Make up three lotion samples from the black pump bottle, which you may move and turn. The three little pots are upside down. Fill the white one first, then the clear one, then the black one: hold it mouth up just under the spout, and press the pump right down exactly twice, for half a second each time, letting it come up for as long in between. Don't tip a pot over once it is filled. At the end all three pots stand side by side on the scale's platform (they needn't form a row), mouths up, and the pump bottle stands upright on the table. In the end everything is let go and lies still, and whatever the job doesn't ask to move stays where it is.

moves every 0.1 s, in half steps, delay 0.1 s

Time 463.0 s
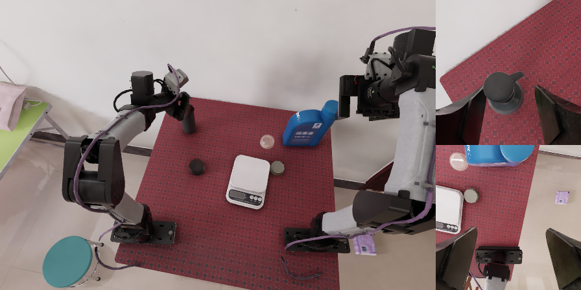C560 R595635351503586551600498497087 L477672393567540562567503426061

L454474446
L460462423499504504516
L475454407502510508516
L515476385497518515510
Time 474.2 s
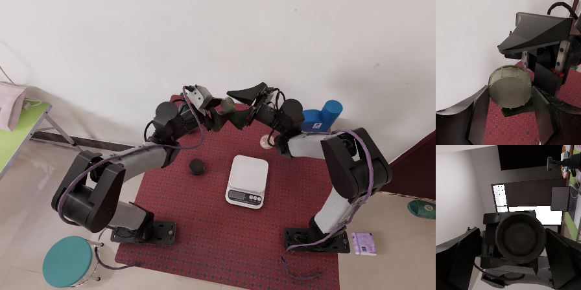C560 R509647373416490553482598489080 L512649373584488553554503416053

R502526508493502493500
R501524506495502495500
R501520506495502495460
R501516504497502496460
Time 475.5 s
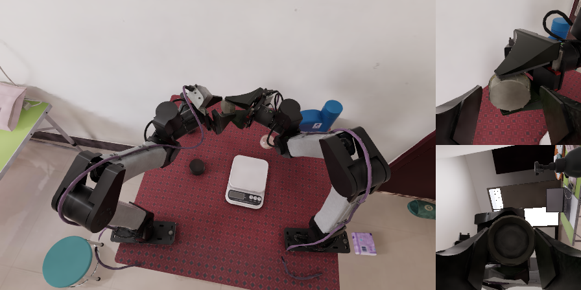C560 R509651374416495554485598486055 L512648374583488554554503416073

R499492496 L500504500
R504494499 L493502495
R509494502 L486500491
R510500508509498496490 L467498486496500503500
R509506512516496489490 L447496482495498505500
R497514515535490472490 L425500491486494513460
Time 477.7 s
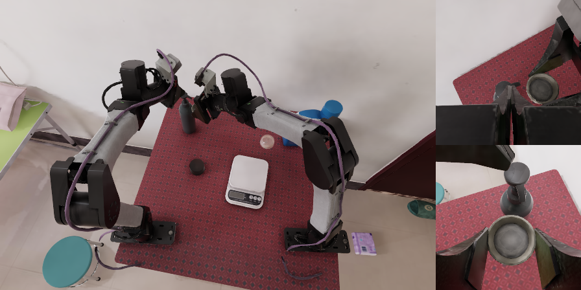C560 R484670384418539542547503588055 L475653391563532571574502433000

R489496504
R490496500
R489496498
R489496498
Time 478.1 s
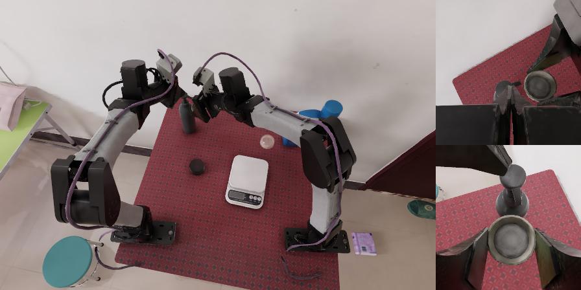C560 R484670385419540544548501588055 L475654392563533570574502433000

R489496498
R489496498
R493498497
hold
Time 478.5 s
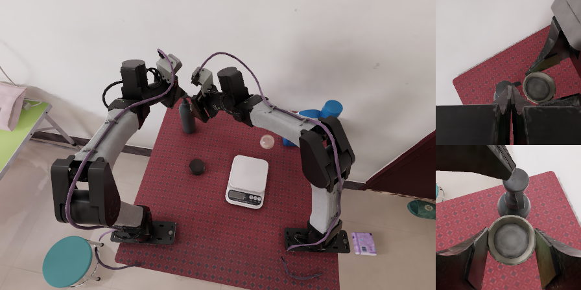C560 R483670385419540543547500588055 L475654392563533570574502433000

hold
hold
hold
R497500507
R497500513 L500500502
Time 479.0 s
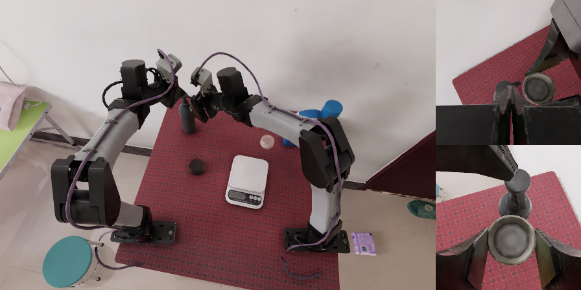C560 R483670385419540543547500588055 L475654391563533570574502432000

R493502526 L499500506
R493502534 L500502508
R497504527 L498502509
R505504513 L500502508
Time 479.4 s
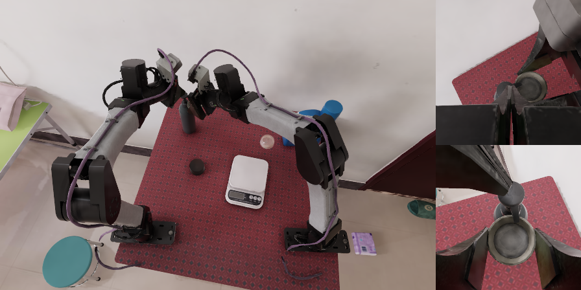C560 R480670389419539543547499588055 L475655392564534569573501432000

R509504502 L498498509
R509502504 L498498511
R509500504 L498496511
R507500505 L498498511
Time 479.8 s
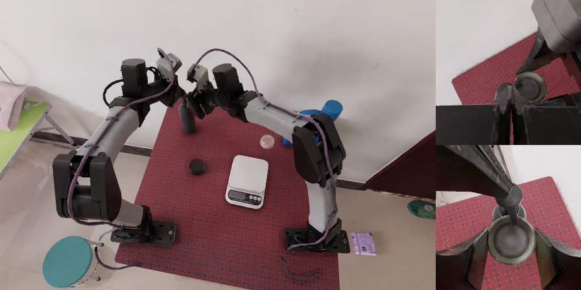C560 R480670389419540543547499589055 L475655393564534569574501432000

R507500505 L499522504
R507500503 L498546498
R504500501 L496572491
L494590483
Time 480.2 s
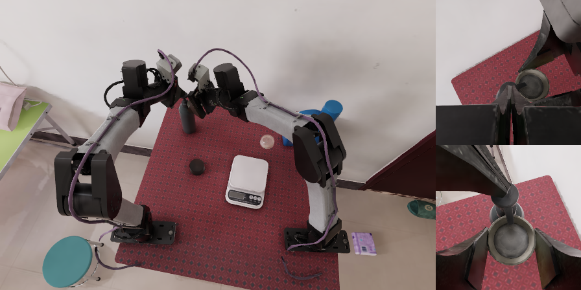C560 R481671390419540543547499588055 L475657394564533570573501432000

L494580481
R497500496 L494568481492498502500
L494566479484496503500
L494568479482496504500
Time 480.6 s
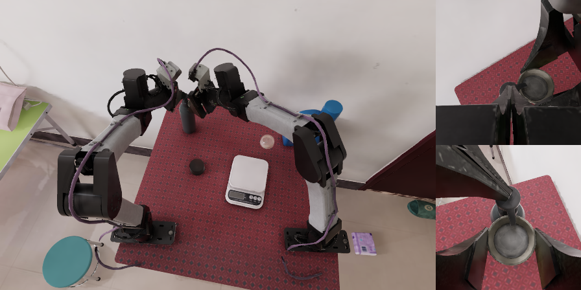C560 R481671390419540543547500588055 L475659394566525571572507431000

L494564479480496504500
L494560479480496504500
L495530487478496502500
L497500496478496502500
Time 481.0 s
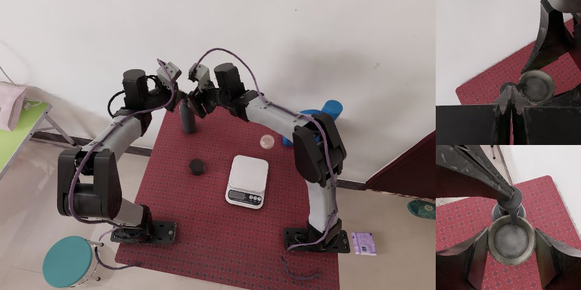C560 R481670389419540543547500588055 L475659395566525571572508431000

L498472498480496502500
L498454500482496504500
L499478494484496503500
L499488496490496502500
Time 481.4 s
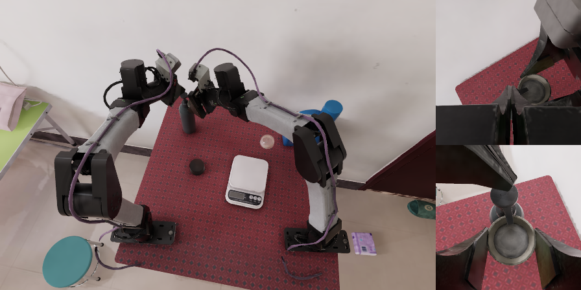C560 R481670389419540543547500588055 L475654395565530570572503431000

L499500496494496501500
hold
L498526498
L497556496
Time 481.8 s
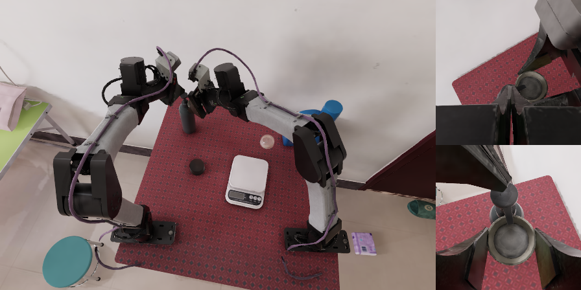C560 R481670389419540543547500588055 L475655394565533569573500431000

L496580489
L495584487504496501500
L495568487
L494564483490496502500
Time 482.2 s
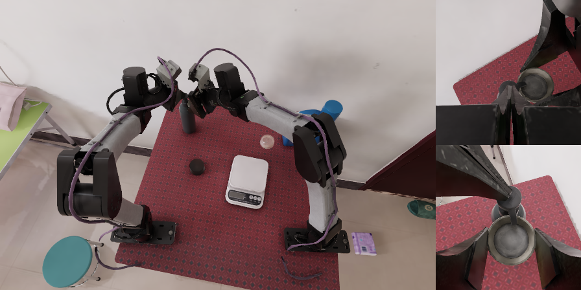C560 R481670389419540543547500588054 L475659394565527571572506431000

L496564478482496502500
L495566476478496502500
L495564476478496502500
L495560476478498502500
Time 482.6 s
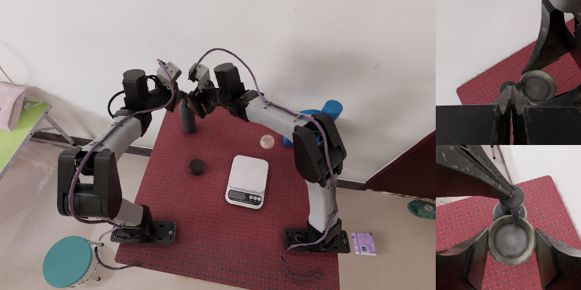C560 R481670389419540543547500588054 L475659395565524572572508431000

L499526486478498502500
L501496494478498502500
L501470496478498502500
L500450500484496501500
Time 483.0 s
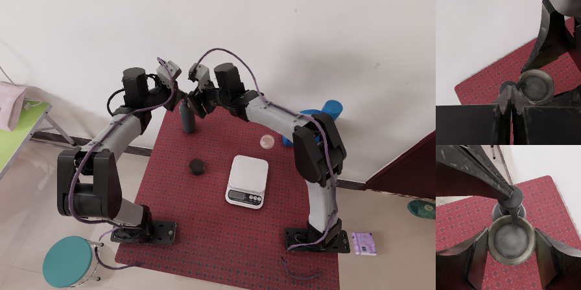C560 R481670389419540543547500588054 L475658395565527571572505431000

L500468498488496502500
L500478498494498501500
L500478502
L503472505
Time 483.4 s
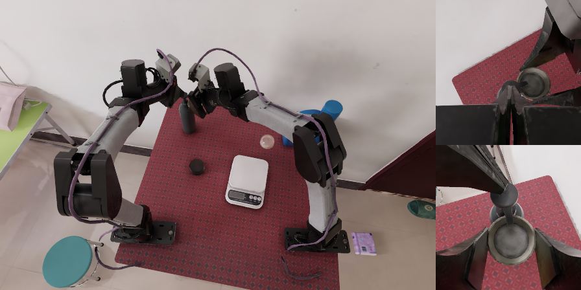C560 R481670389419540543547500588054 L474657393563535569574499432000

L502466510508500500500
L502466510508500500500
L502468510510500500500
L504476507508500498500
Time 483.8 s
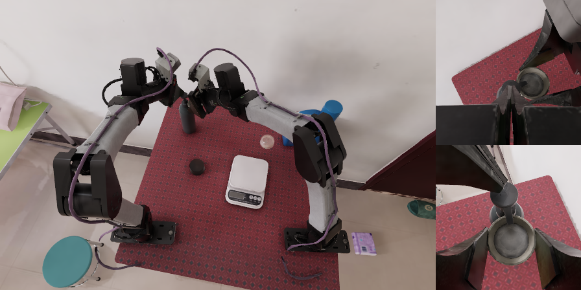C560 R481670389419540543547500588054 L474656394563535569574500433000

L503486505
L503486504
L503486504
L503488504
L503488504
L503488504
L501490504
L501492504
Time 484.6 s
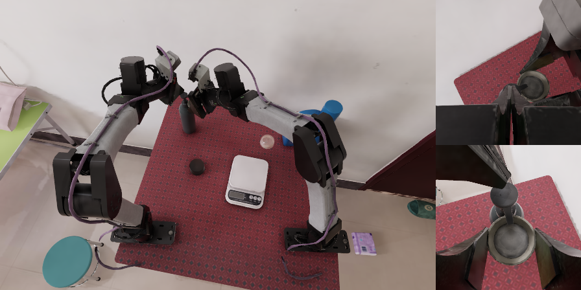C560 R481670389419540543547500588054 L474654394563534570574501432000

L500494502
L500496500
hold
hold
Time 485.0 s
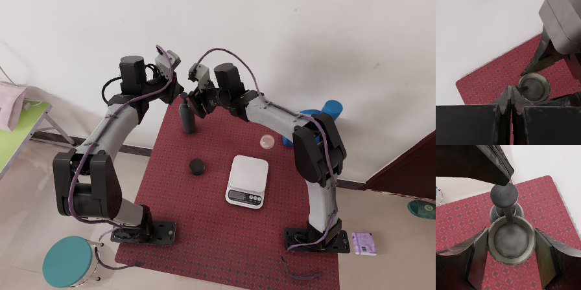C560 R481671389419540543547500588054 L474653395563533570574502433000

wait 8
R511498496
R521498494500502498490
R544500475 L497496495
R566490462 L496492491
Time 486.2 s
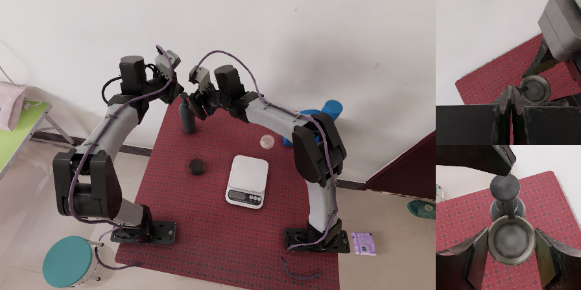C560 R482674388420543542547501588054 L474653395563533570574501433000

R589484437507504505490 L513484495497502505500
R595468425514504509490 L531476502495504507500
R597472408519502512490 L567474519488508511540
R596482401519502512490 L592490532481508516540
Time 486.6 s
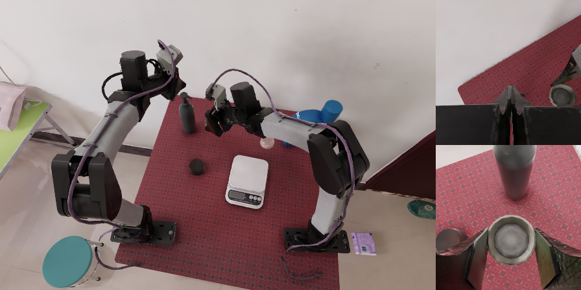C560 R500683373423548543550504586054 L480644396565530570572506431012

R597502396519502512490 L609538533470508521540
R595512399518504510490 L610584520461506527537
R578512421518504510490 L604628491455506530531
R559510441518502510490 L602646469456506534515
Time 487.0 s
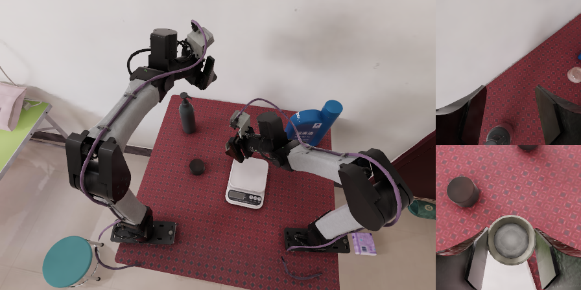C560 R516691355424548545553504585054 L499641401569536563565507425069

R530498475518500510490 L600660449458508535500
R513494493517500511490 L600664441461508537500
R499480506516498509490 L589654445464506534500
R496474509514498509490 L575642450468504531500
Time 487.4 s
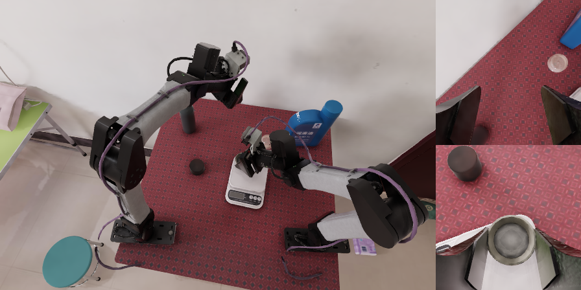C560 R523696348424545548554502584054 L523662391567556548556503417076

R496476509509498506490 L548614466475502526500
R497480505507498505490 L528592476480500522500
R498484502507498503490 L505566487483496518500
R498484502507498503490 L494552493487496515500
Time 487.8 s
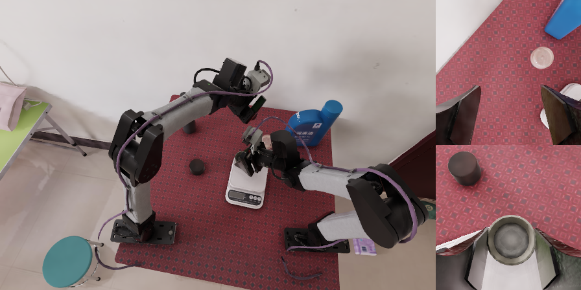C560 R523695349424543548554501584054 L531671387565563542553502415076

R498484502505498503490 L488548492486496513500
R498486502 L488550492486498513500
R498490502 L488552490486498513500
R498494502 L488552490486498513500
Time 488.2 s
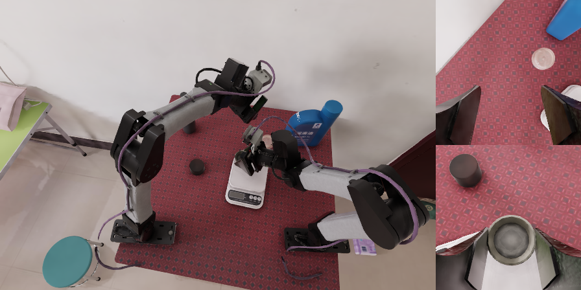C560 R522694349423541548553500585054 L531672387564564543554503416076

L490546490486498511500
L492532491489498508500
L495514495495500503500
hold
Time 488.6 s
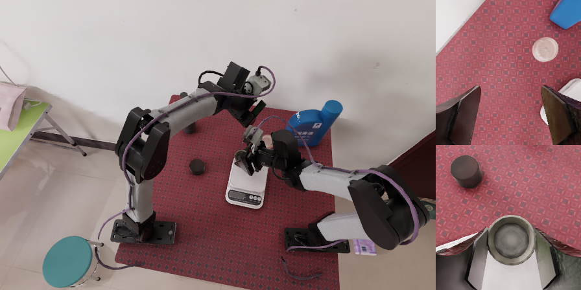C560 R522693349422541548553500585054 L530678386560570540555500417076

L502494502
L502494502
L502494502
L502496500
hold
hold
L500496500
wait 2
R500506502
R500514502 L502498500
R500532502 L502496500
R502554500
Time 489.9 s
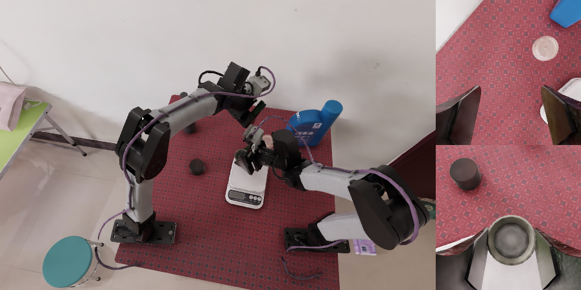C560 R522692350422539549553499585054 L529678386559570539555500417076

R505570495
R507566493
R503540495
R501522496
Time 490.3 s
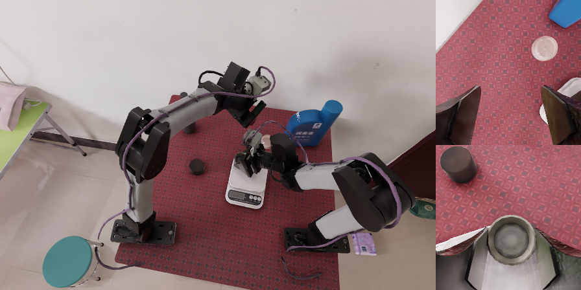C560 R522700351423540549553500585054 L530678385560570539555500416076

R503516493
R504522491
R506526489
R505528487495500497490
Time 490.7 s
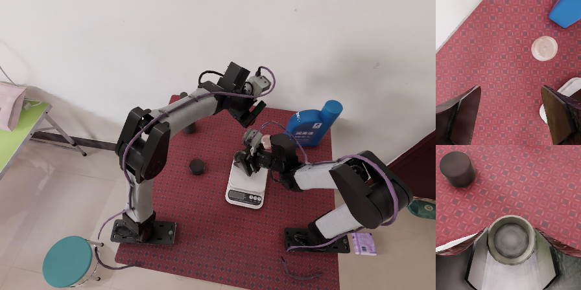C560 R522699352422538550553498585054 L530678385560570539555500416076

R506526489493500497524
R505518493495500497524
R502506498498500498519
R502504498
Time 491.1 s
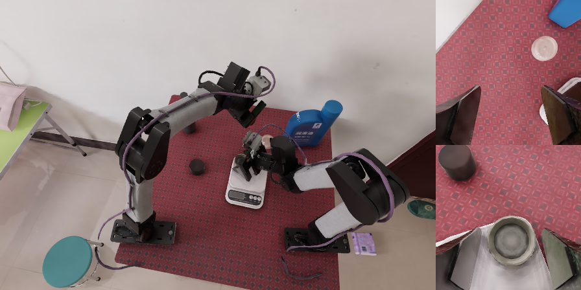C560 R522702350422539549553499585077 L530678385560570539555500416076

R502504498
R502504498
R502504498
R502498498
R504492497
R509472494
R515452493
R524424487496502501500
R527404484495502503500
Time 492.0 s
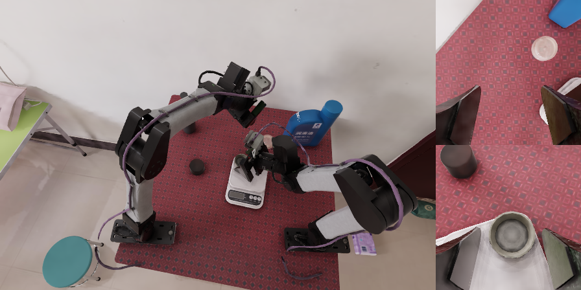C560 R524699349423541549554500584077 L530678385560570539555500416076

R540398475477506509500
R550404467458508513500
R562418456431516520500 L512508498
R566428442408518529500 L525518495
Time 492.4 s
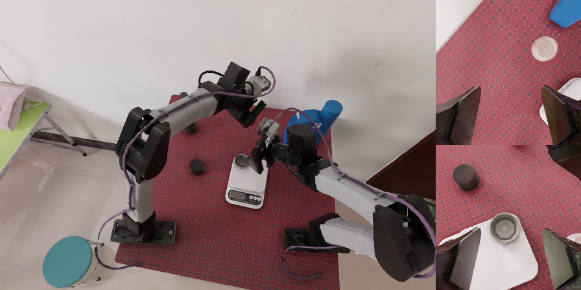C560 R532681350424539552558506581077 L530678385560570539555500416076

R560440433401518533500 L558544486
R549444429403516534500 L587572476
R528456429421510531500 L605610474497496505500
R514466438434506526500 L608642478493494507500
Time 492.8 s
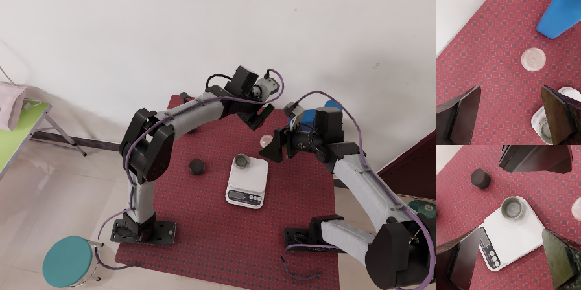C560 R544671347425547546565542563077 L540679382564567539552500414076

R500480449453500520500 L586638490495490507500
R494484462468498515500 L566616503499488504500
R490482473482498510500 L538574517504488499500
R492482481488500509500 L523552522506488499500
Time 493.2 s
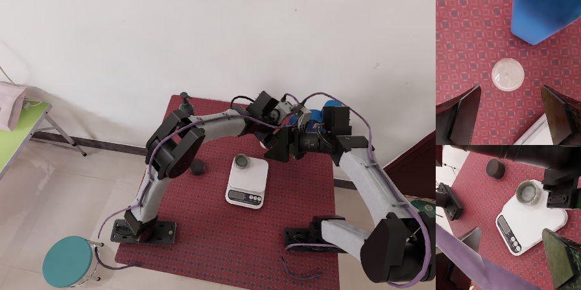C560 R545670341422550538562558552077 L553699376562570535551498414076

R493480487491500506500 L510536520504490499500
R494480489493500506500 L505538513501492504500
R494482493495500505500 L500546508497494507500
R497486495 L497548505498494509500
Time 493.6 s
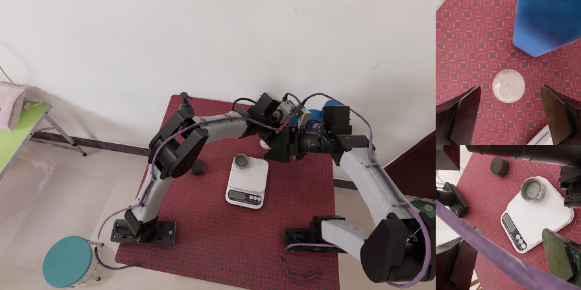C560 R545668340421550536561561550077 L555698378564567538552499415076

R497492495 L497548505498494509500
R500496498 L497546505498494509500
L496540503497494507500
L500522500
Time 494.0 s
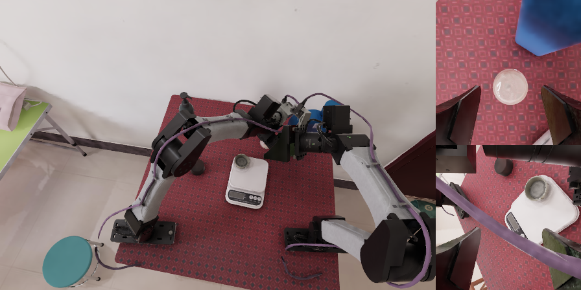C560 R545668340421550535561563548077 L555702379561569539554500416076

hold
L504492501
L502494502
L500494502
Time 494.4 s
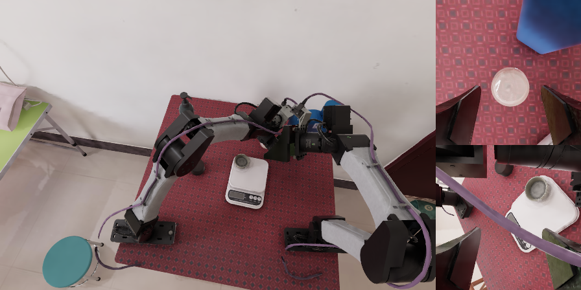C560 R544668340421549535561563549077 L555704379560570539555500416076

L500494502
L500494502
L500496502
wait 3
L500504500
L500510500
L500524500
L500540500
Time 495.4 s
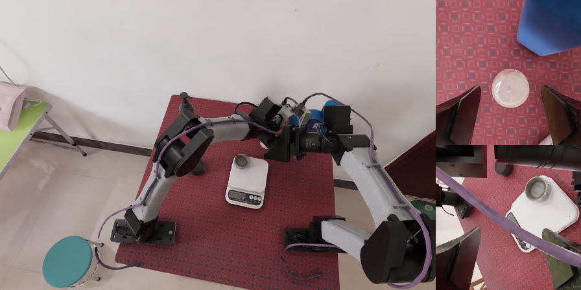C560 R544668340421549535561563549077 L555704379560569540555500416076

L498552498
L493564493495500505500
L488558490493500507500
L487548488495500505500
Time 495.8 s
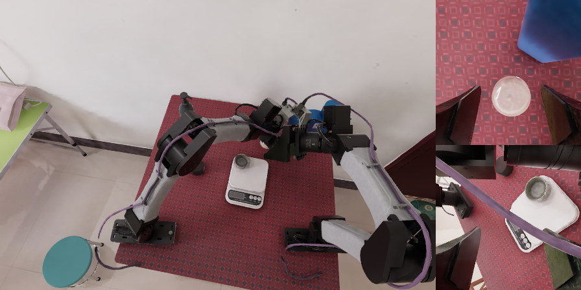C560 R544668340421549535561563549077 L557706380562567541555501416076

L487540488495500505500
L487536488495500505500
L485536487493500507500
L485538487493500507500
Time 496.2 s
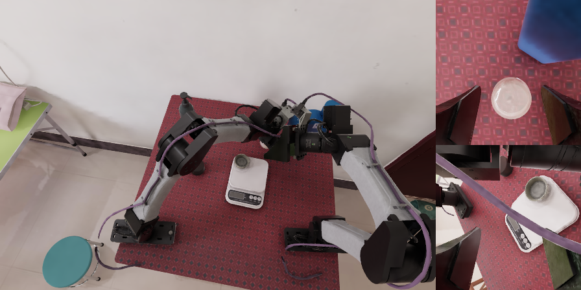C560 R545668340421549535561563549077 L557707381562567541555501416076

L485536487493500507464
L488528490495500505464
L493514495498500502478
L495510495498500502488
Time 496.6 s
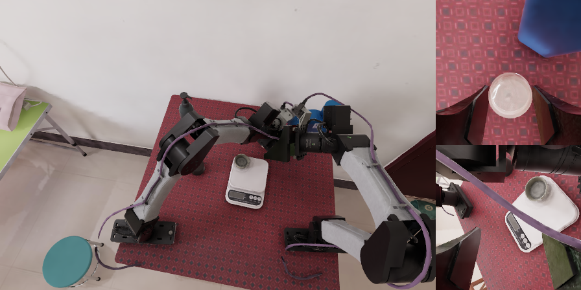C560 R545668340421549535561563549077 L556710380561569540555501416054

L495510495498500502488
L495510495496500503488
L493498495
L493488495
L485462495499496496490
L478438494502492491490
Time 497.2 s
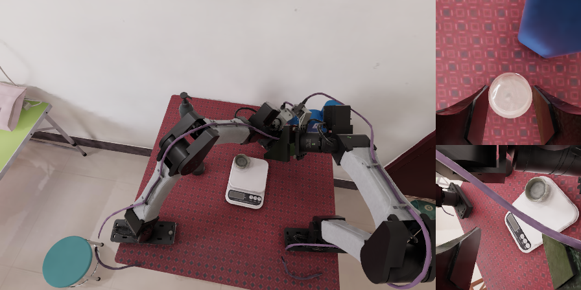C560 R545667340421549536561563549077 L556710380561568541555501416054

R499496504493502504500 L460408494505484476490
R496494509483504506500 L451378498511478463490
R490486522462512514500 L443346510520468441490
R486488530439518523500 L445314530533460424490
